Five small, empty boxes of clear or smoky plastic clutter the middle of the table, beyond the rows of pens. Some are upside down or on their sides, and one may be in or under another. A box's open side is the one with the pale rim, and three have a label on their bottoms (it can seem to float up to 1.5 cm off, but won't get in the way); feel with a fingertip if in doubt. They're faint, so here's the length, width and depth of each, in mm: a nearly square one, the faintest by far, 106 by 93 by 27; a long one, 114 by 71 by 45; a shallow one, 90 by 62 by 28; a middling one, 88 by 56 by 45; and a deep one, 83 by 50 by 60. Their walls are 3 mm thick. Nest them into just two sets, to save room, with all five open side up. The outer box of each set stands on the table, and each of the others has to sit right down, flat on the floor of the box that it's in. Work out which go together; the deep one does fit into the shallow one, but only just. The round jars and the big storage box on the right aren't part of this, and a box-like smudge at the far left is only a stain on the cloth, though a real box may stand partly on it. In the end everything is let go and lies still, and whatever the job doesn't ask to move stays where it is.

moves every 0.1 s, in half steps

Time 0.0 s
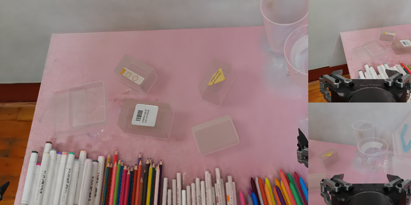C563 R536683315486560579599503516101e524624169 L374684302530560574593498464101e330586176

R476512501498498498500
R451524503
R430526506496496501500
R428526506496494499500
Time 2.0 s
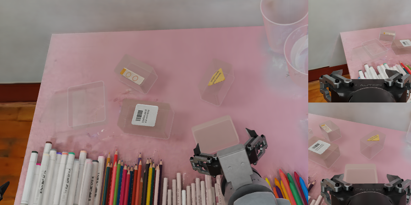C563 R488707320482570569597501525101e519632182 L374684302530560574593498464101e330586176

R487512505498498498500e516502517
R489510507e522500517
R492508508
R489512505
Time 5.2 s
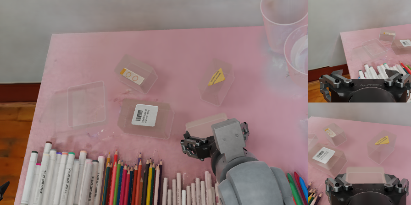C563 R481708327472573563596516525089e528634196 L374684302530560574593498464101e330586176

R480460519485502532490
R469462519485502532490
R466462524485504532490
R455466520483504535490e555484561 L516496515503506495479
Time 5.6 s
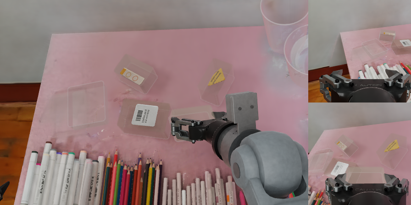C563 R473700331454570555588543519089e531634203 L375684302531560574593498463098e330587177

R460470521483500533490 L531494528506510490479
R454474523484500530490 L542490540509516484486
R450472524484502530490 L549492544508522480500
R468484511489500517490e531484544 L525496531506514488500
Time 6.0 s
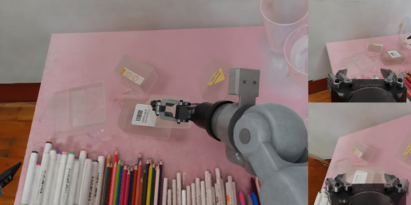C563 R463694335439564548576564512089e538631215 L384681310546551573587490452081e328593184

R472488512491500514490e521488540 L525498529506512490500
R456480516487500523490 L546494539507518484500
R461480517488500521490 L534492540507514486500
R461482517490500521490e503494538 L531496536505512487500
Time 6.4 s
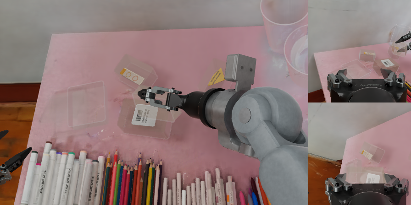C563 R456689338430557543566575506089e540630222 L392679317559542569580484442081e328599192

R453480517487500525490e501492543 L544494541507516484500
R463484517488502521490 L538490541507514486500
R461484517488502521490 L537496537505514487500
R448478516487500525490e493494543 L545494543509516484500
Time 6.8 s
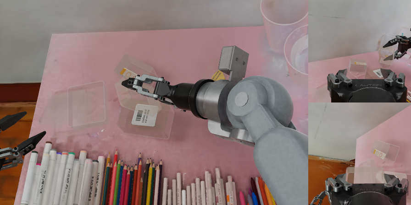C563 R448686341423549540553584499089e539629229 L400677325569533564572479433081e329607201

R459480517490500521490e501490543 L535496539507514486500
R461484517488500521490 L537500535505514485500
R451480517485502526490 L546494541508518482500
R460484513488502521490 L534498533507512486500
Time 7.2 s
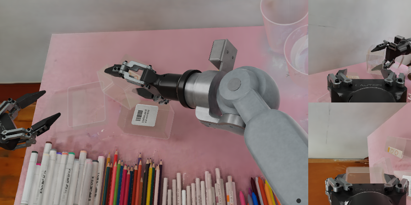C563 R438681345415537536536593489089e537628238 L410674334581518556559476423081e336618214

R465486510490500519490e498488537 L527504527504512489500
R468486511488500521490e499486541 L532502524505514487500
R470488513492500518490 L527496531507512486500
R479496507494500512490 L516506515502508491500
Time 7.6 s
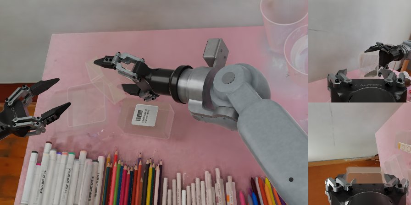C563 R432678347410527535523596483089e536627244 L417673339587509548549475416081e342624224

R478494503494500510490e502488526 L511504512501504494500
R481488506494500510490e507482531 L516502509503506493500
R485492505495498507490 L519500510503506493500
R487496505495500507490 L512502510501504496500
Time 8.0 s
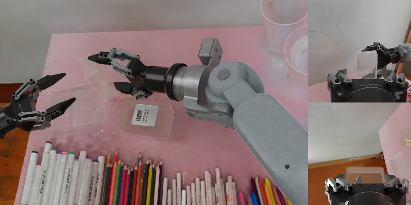C563 R429676349409523534517596479089e536625248 L420673341589504545544474414081e345626229

R484494502495500507490 L510502506503504495500
R484490502498500509490e509482529 L512500506503506495500
R484490504498500509490e512476534 L512502506501504496500
R490500502497498503490 L510500508501504496500
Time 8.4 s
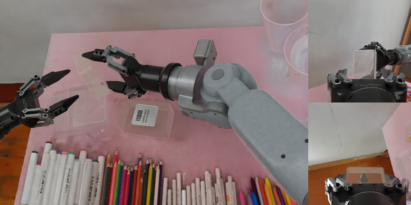C563 R427675350408519534511597477089e536623252 L422673342591501541540474412081e348628233

R494500501 L507502503
R494498499
R495498497
R495498497
R495498497
R496498499
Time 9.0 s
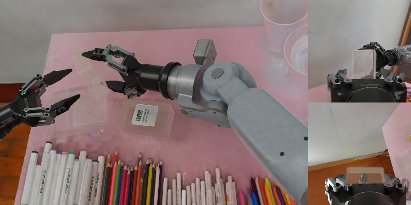C563 R426675350408518534510596476089e535622253 L422673343591500541539474412081e348628234

hold
hold
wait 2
L509498504
L516496507
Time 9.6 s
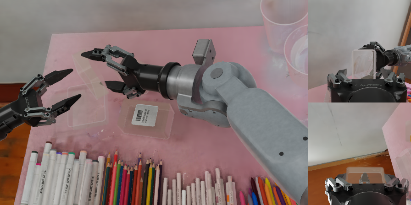C563 R426674350408518534510596476089e535623253 L423673343591500541539474412081e349628234

L518496508
L514498507
L513498505
L514500507
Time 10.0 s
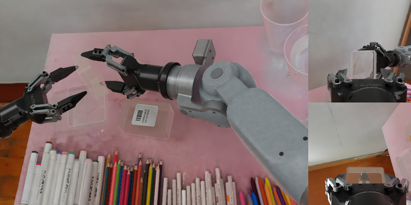C563 R426674350408518534510596476089e535623253 L426673344591500541539474412081e350629235

L512498506
L508500506500498500473
L507502505500500500473
L504500501500500500481
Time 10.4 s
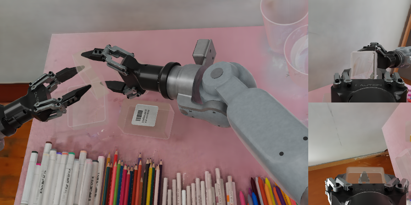C563 R426675350408518534510596476089e535622253 L428673345591499541539474412061e351629236

L500500502500500502493
L500500500500500502493
L500500500500500502493
hold
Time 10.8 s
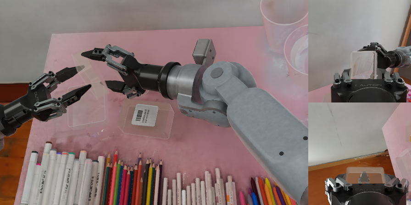C563 R426674350408518534510596476089e535622253 L428673345591500541540474412061e351629236

hold
R500500498500500500514
R500500498500500500512
R500500498500500500509
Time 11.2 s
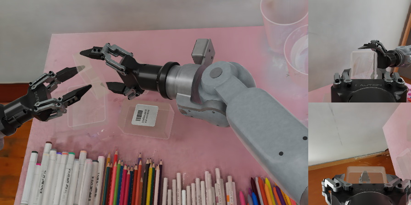C563 R425674350407518533510597476098e535622253 L428673345591500541539474412061e351629236

R504504499
R504504499
R502504502
R502502502
R514500497
R523498493
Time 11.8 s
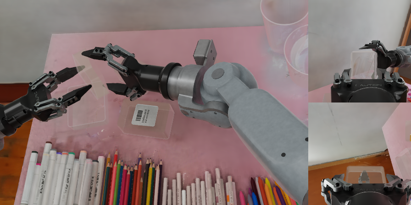C563 R427674349408519534511596476099e537622252 L428673345591500541540474412061e351629235

R536494488
R544488486e549468501
R546490486508494490500e557450516 L496504501493496504490
R542496484515484476500 L492506500486492509490
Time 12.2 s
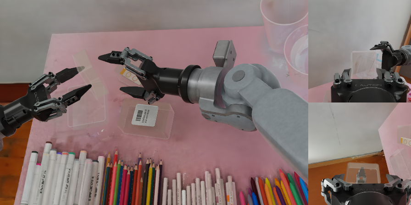C563 R436674346408523531516596479099e546616252 L427674345590504543543471414061e349628234

R538488487517482474500 L491504498479488517490
R540492487518482471500 L494502499476486522504
R544496484518482471500e548438520 L497500497478488519500
R547496481516482472500e546432522 L497500497478488519490
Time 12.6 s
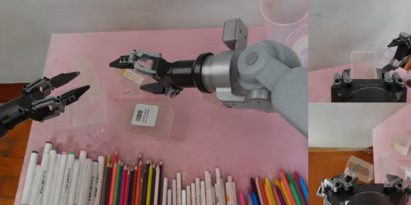C563 R445674342411538523538592494099e555605255 L424678345582527550557463426061e342624226

R555498481518482471500 L493506497476486520490
R555500481518482471500 L493504497476486520490
R557500479516482472500e538440506 L493506497476486520490
R559498479516482472500e537434508 L493506497476486520490
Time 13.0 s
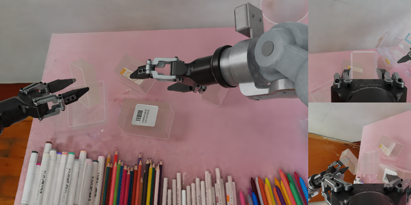C563 R458675337418554518556582511099e563594255 L421682345570550551571460442061e339622224

R565500479518482471500 L492510500476484520490
R565502477518482471500 L492512500476484520490
R565504477516482472500 L496512501475486518490e496496530
R563502478516482472500e527442494 L495510503477486517490e455458563
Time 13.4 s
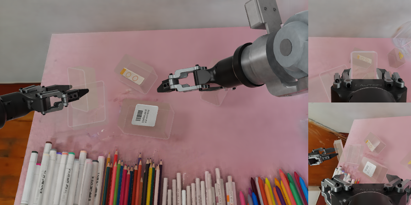C563 R470677333428567515569568526099e569586254 L418685344557567548582461458061e340623226

R536498488511490483500e516450507 L496508499489494513490
R538498487511490483500 L495514495487494513490
R555506479515484476500 L491524496475486518490e470456576
R541502489509490484500 L494508501487494513490e471456564
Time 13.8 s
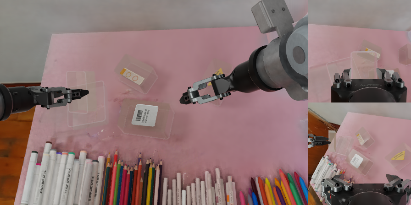C563 R482678329438577516575552540099e573576252 L416689344544580542589466471061e332613241

R534500486509490484500e512462497 L493516497487494513490
R551502482515484476500e515452493 L490530492475486518490
R565502479516482472500 L495522503474486520490e511476586
R561502480516484472500 L492526500474486522490e519478584
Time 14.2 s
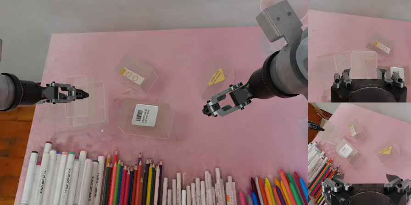C563 R493679326451585518578534552099e576569249 L414693343529591530596475485061e333609254

R554502477517484474500 L490530500474484522490
R550502478515484474500 L495530497475486518490
R528500488509490484500e505470497 L498518502486492511490e521488549
R521498491508492490500e502470502 L495516503488492511490e516484546
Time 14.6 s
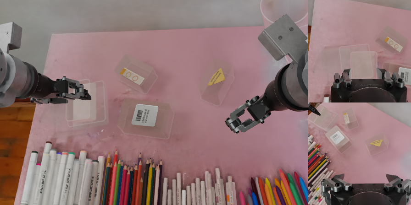C563 R502680322463590522577517561099e578564245 L412698343515597518599485497061e339608266

R527498494510490488500 L492516500486492511490
R529500491508492488500 L498514502488492509490
R521498493506494490500 L500512502490494508490e517484539
R515498495505496493500 L500508502493496506504e509472539
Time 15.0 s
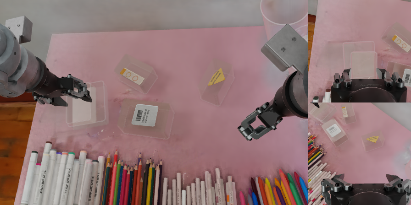C563 R508681320469592524575508566099e579561244 L412700343509599510600491503061e343606273

R506498499e498480509 L497510503494496508490
Re495478515 L496516499492494508493
R499496504 L502514502491494506493e521482536
R499496504 L498514502492494508493e520472543
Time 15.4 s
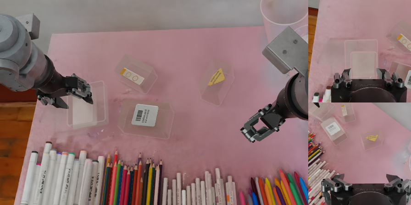C563 R509681320470592525575507566099e579559245 L412703342504600504600495507061e346603278

R497498503 L495514505492494508490
R497498503e495484515 L500512500493496506490
R497498503e495484515 L499504504
Le501486512
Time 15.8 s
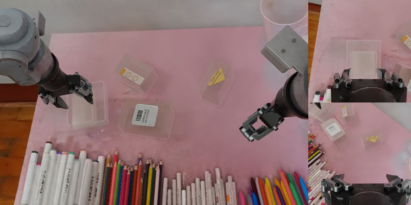C563 R508680320469592525574507567099e578557246 L411704342500600500600500510061e349602283

Le498484511
hold
hold
hold
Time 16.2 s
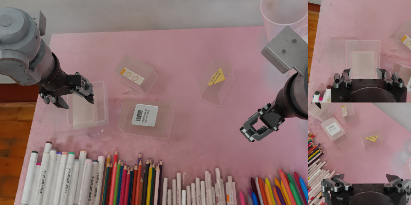C563 R508681320470592525574507566099e578557246 L411704342500600500600500510061e349600284

hold
hold
hold
hold
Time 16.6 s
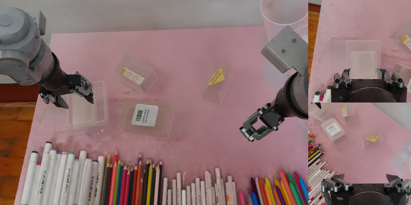C563 R508680320469592525574507566099e578557247 L411704343500600500600500510061e349600284

hold
L498502511
L497506523
L501508524
L502510518e514480524
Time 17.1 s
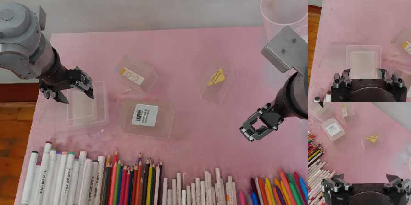C563 R508680320469592525574507566099e578557247 L411706346500600500599500510061e351600286

L500514510e509476523
L495514507
L502520500
L504518501
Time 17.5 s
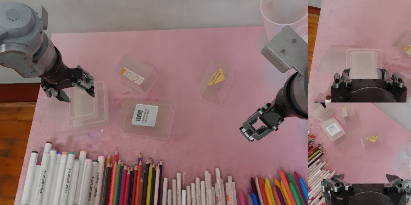C563 R508680320469592525574507566099e578557247 L410708348500600501599500510061e352597288

L503516495e507486513
L501514496e505482515
L500512500
L502512500
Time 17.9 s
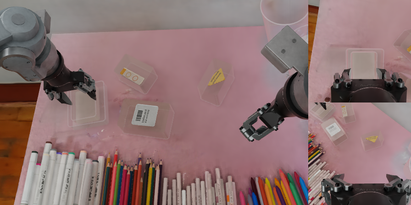C563 R508680320469592525574507566099e578557247 L410711348500600500599500510061e353595290

L504510499
L503512497e507488513
L503508497500502500514e507482515
L502504500500502502509
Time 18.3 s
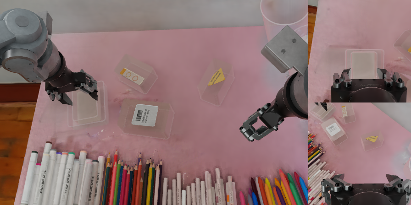C563 R508680320469592525574507566099e578557247 L410713348500600501600500510066e354593292

L503502495500500500506
L506500499
L503500497
hold
hold
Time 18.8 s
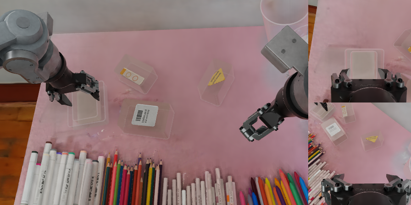C563 R508680320469592525574507566099e578557247 L410713348500600501600500510070e354593292

R494506510498510500472 L502480500
R486510520498520498472 L500460500
R477516526495528497480 L498456502506514499500
R472516529495536497495 L496464499509528496500
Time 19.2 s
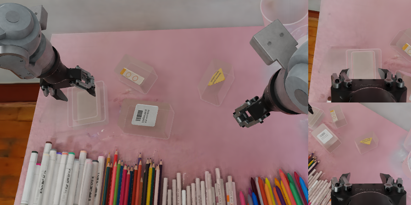C563 R505683325476593528585507552072e576560252 L410706348501600503600499503070e350589291

R469518534495536497500e471516554 L489472488509534496500e459456493
R467518534496536499500e466514559 L483472489511532495500e457448493
R472518539497536497500 L478472484511534495500
R470518540495538497500 L475474481509534496500
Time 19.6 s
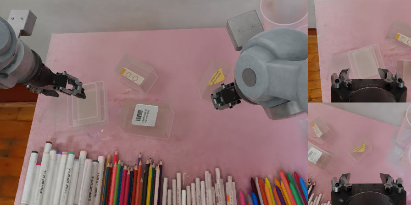C563 R499686332486594530597507525072e569564263 L406700347506599511598496479070e341581288

R464518541495538497500 L473474479509534496500
R467518544497538497500 L473472481511534493500e458446479
R470522540498538498500 L468474478509532494500e461438480
R472524539496538499500 L465474479509532496500
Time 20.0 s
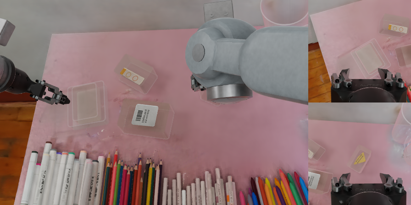C563 R492690341496595530600505496072e559571274 L400694344514598517589495455070e332571283

R475524536495538497500 L466478477509532496500
R477520536497538497500 L467478479509532496500
R486514520498522498500 L480486486506518499500e486458491
R491516516498520498500e477532507 L485488489506516499500e491458498
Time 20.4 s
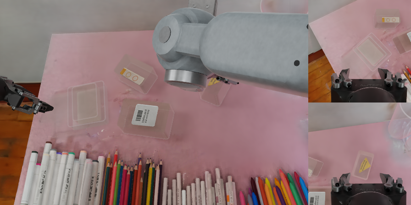C563 R488693346505596528597502474072e550577280 L394690341520596519579496439070e326564277

R498518517498526498500e473536508 L487486489507522496500
R487518513496524501500 L477488487505518497500
R496510509498514500500 L486494491504510499500
R498510509500510500500 L495492495504510499500e501474504
